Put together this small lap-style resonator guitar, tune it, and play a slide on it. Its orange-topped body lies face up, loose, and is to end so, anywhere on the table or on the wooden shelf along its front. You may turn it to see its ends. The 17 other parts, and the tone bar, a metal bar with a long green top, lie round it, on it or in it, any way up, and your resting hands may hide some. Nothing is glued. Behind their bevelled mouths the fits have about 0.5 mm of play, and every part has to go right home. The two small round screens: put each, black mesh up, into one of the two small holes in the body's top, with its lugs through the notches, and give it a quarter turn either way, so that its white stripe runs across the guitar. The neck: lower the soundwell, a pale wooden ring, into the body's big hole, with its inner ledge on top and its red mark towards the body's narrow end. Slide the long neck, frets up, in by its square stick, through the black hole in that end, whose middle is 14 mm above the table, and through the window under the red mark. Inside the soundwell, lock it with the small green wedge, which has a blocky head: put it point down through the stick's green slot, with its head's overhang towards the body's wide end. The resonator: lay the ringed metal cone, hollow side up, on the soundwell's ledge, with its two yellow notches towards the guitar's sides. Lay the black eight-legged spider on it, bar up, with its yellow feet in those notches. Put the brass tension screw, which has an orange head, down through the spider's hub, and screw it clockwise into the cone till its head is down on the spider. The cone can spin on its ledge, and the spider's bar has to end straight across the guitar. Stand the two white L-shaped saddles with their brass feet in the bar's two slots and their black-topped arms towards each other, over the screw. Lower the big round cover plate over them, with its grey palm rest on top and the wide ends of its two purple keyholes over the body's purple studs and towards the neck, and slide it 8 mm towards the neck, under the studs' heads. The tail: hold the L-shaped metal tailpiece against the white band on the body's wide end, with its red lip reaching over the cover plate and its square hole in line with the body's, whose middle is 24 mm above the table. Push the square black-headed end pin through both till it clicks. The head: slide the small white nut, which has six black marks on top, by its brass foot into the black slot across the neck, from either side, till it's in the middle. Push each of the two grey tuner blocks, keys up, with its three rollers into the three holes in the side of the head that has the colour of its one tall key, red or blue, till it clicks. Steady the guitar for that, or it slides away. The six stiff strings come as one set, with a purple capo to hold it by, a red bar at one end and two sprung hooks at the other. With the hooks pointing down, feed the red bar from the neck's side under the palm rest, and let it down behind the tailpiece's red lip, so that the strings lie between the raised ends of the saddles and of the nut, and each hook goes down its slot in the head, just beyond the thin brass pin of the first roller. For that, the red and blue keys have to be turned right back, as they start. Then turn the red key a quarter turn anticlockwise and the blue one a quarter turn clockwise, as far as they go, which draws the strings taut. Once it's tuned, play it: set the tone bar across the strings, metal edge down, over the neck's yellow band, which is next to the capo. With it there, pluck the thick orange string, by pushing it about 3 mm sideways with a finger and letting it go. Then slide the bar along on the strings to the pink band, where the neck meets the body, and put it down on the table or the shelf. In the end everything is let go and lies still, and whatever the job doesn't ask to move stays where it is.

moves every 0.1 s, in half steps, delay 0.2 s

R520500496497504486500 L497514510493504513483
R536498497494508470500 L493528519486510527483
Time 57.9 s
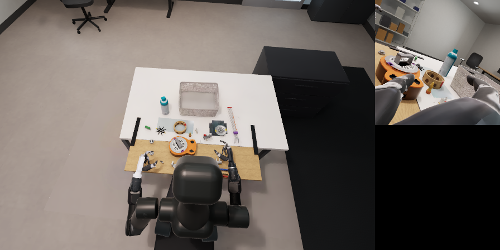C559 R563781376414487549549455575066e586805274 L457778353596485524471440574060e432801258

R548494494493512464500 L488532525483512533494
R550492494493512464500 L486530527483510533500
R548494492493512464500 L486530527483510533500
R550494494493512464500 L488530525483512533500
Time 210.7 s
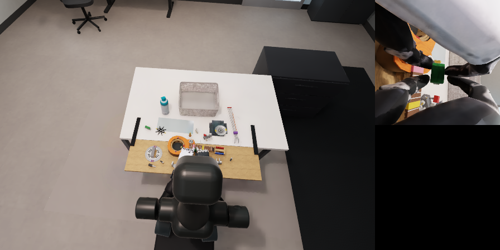C559 R525788373458543580498411546023e570807275 L522788370565548559531412537015e468810279

R507498485e473504466
R507498487e461504463
R511498489
R509496487
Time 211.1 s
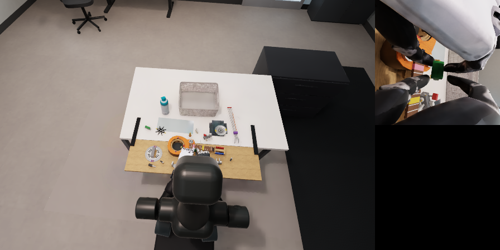C559 R526786370458543580496411546023e569808272 L522787370565548559530412537015e468810279

R507494487e474500472
R507494487e468500470
R509498491
R506500496
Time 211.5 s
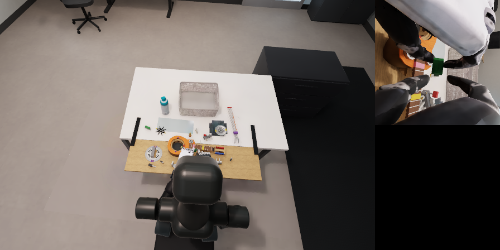C559 R527785368458543580496411546023e565808267 L522787370565548559530412537015e468810279

hold
hold
hold
R524498502496502498500
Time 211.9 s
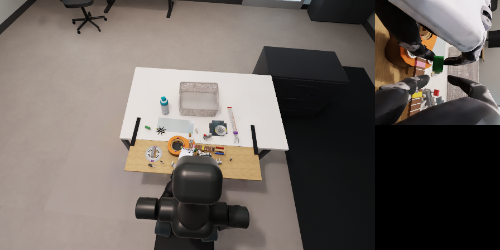C559 R528785367458543580497411546023e564808265 L522787370565548559530412537015e468810279

R548494502492504499500
R568490503492506501500 L491498507488500501490
R577490504492506499500e526500496 L481496514478502504490
R566492503494506498500e520500496 L479488516482502501490
R566490503494508500500 L479486516484500501490
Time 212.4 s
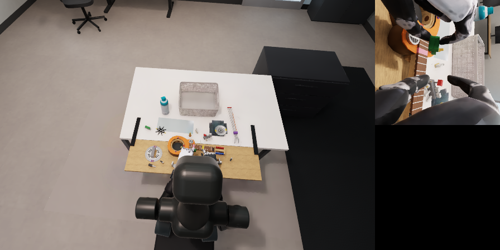C559 R539784368460549578499415552023e567808265 L521789371564555553532417546015e468810280

R570492502490506501500 L481492516480502504490
R577490504492506499500 L481490516480502504490
R577486504494506496500 L477490518480500504490
R577488504492508497500e541494511 L477492518480500502490
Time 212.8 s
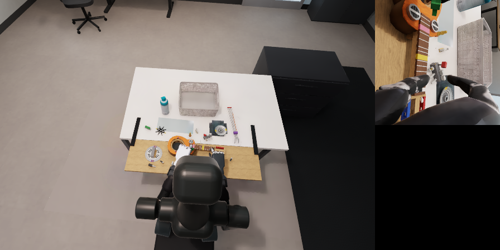C559 R552783368463553576503419558023e573807266 L517789374564564544534426558015e466809284

R575486504492508499500e537494511 L479494520482500501490
R573486504492506501500 L478496520480500504490
R577486506492506499500 L478498520478502502490
R575486506492506497500 L478496520482500501490
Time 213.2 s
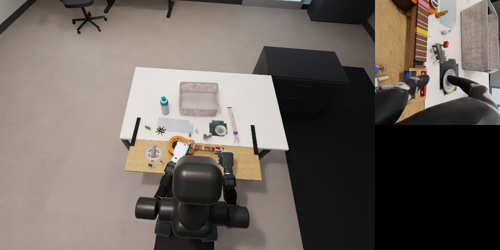C559 R566782368465559573506424564023e582806267 L513790377563571531536438570015e464808291

R575484506494506496500 L478500522482500503490
R579484506494508498500e545484512 L479502520478502504490
R579488504492508499500e541484513 L478502522478500504490
R575490506490508499500 L478504522480500502490
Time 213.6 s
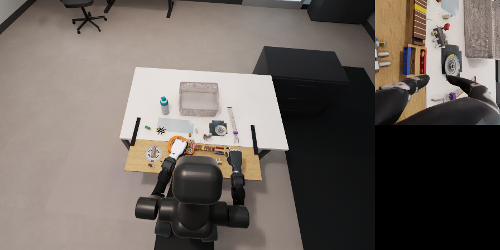C559 R580780369468563571508428568023e591803270 L509791379562576518538450578015e462807298

R577490506490508497500 L478508522478500502490
R571488506492506497500 L478510522478500504490
R573488506492506499500 L476510524476500504490
R577488506490506499500 L474516526470500504490e496478546
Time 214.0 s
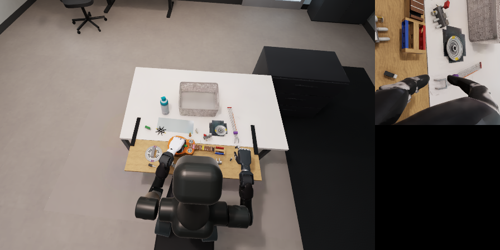C559 R594779369471568567511433573023e600800271 L505793383560580505539465585015e460804306

R556490504494506498500 L480510522482500503490e501484532
R526490504e509494507 L482510522482500501490
R504496502 L478522522470502502490
L476530524473500510490
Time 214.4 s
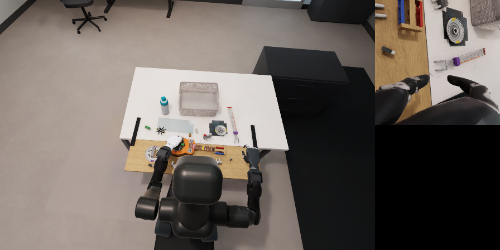C559 R605777370474572565513436576023e606796272 L502797386559580491541481589015e458800313

L484526521485500515490
L493524513489500513490
L498520506493500509490
L502516504499500510490
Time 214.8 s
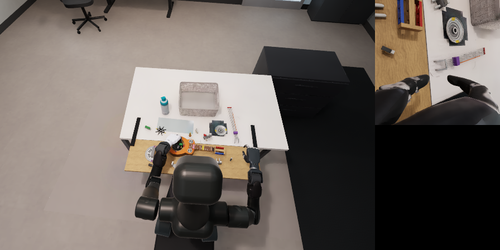C559 R604777370474572565513436576023e606796273 L498803389553582478542497591015e457797318

L504516502501500510490e492496505
L506514500501502508490e492498503
L502514500501502510490
L502514500503500510490
